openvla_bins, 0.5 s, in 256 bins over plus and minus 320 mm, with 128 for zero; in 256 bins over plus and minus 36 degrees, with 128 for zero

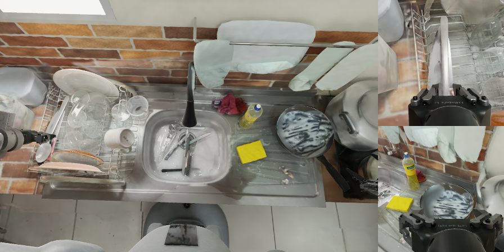R 569 117 762, -38 -51 78, 88 -45 13, 102. L -566 37 927, 6 -3 100, 98 18 -6, 30. Camera 1127, 0 -29 -96

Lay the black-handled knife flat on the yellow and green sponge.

128 128 128 128 128 128 255 127 120 100 129 128 127 100
